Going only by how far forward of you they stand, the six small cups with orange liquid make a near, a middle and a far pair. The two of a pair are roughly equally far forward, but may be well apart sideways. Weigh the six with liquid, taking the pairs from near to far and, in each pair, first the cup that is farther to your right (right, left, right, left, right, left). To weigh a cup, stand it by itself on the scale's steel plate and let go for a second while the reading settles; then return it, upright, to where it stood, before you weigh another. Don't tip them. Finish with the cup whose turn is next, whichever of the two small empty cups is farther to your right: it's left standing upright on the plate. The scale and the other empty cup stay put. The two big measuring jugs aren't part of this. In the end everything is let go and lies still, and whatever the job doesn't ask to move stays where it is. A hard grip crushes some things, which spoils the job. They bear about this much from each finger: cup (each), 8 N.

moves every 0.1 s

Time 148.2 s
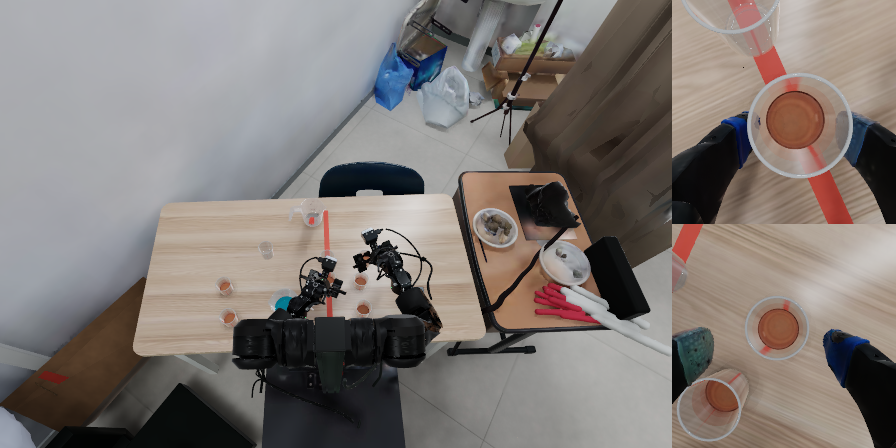C560 R536795387474582551589500546070e566743309 L504809369522582552592499462049e458752300

L486486509
L473486513e477495507
L463489518e475493507
L463493518
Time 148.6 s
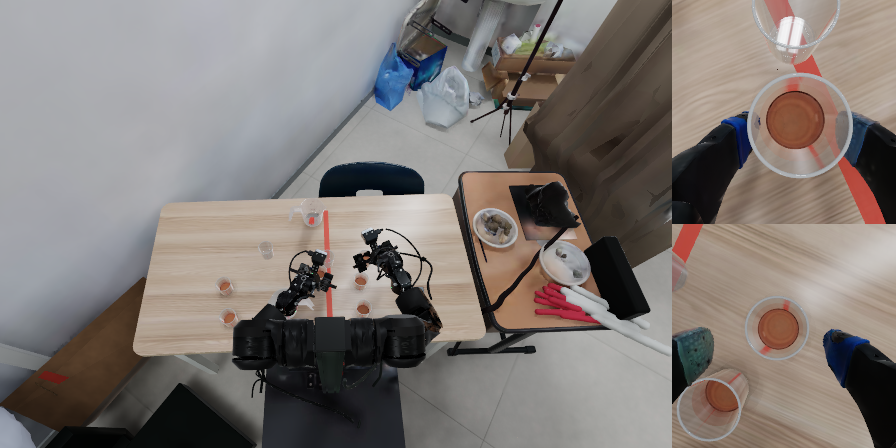C560 R536795387474582551589500546070e566743309 L494805373523582552592499461049e451750302

L467496515
L464498516
L463499517
L463501515
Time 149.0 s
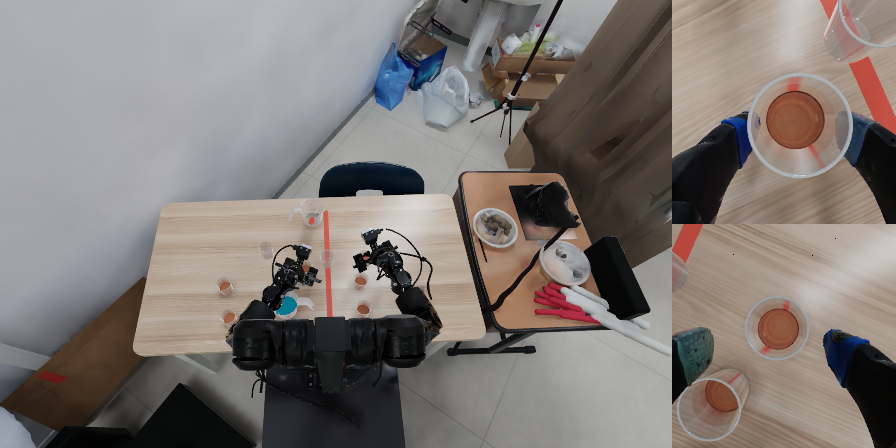C560 R536795387474582551589500546070e566743309 L481805378523582552592499460049e446748303

L467502514
L472503512
L476503510
L480502509
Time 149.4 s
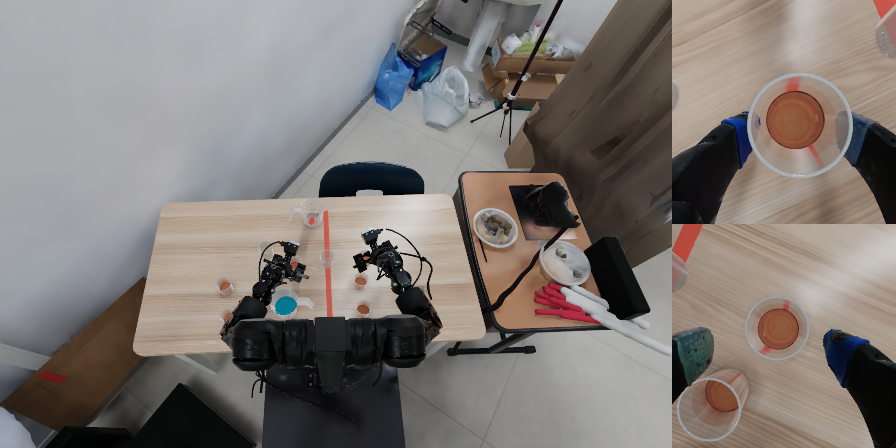C560 R536795387474582551589500546070e566743309 L472806381523582552592499461049e443746305

L485501507
L489502506
L492504504
L493505504
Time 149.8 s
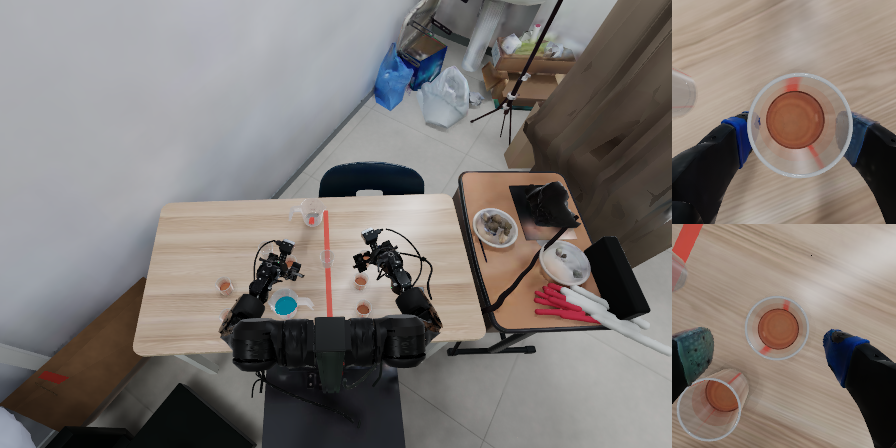C560 R536795387474582551589500546070e566743309 L468808383523582552592499461049e442745306

L494506503
L495505504
L497505503
L498503503
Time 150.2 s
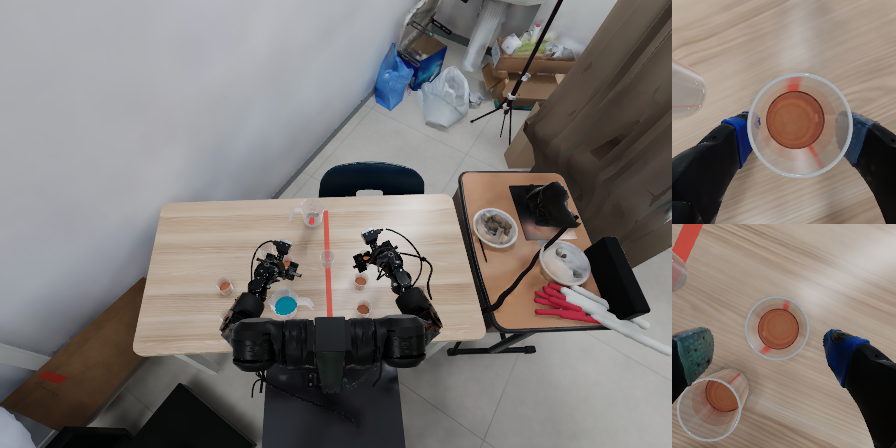C560 R536795387474582551589500546070e566743309 L466810384522582552593499462049e443745308

L499501502
hold
hold
hold
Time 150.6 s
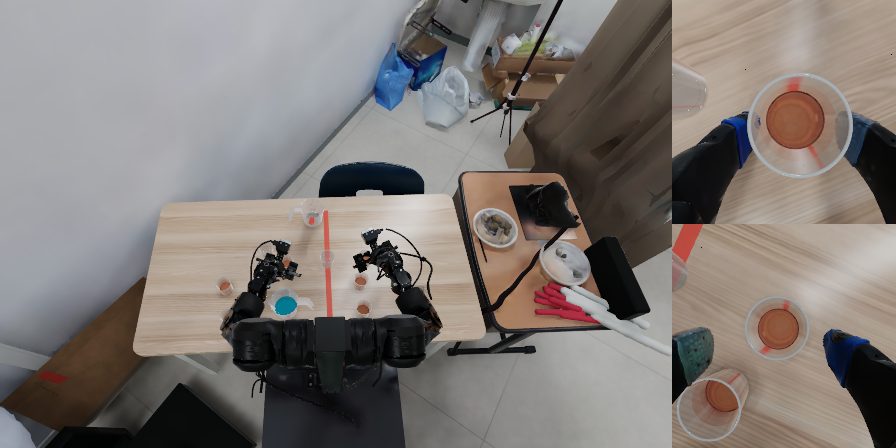C560 R536795387474582551589500546070e566743310 L465810384522582553593499462049e443745308

R495500501501501500500 L500499501500501501521
R490500501 L500499501500501500521
R476502501501501500500 L499495498501500500512
R464503501502502501500 L498492493
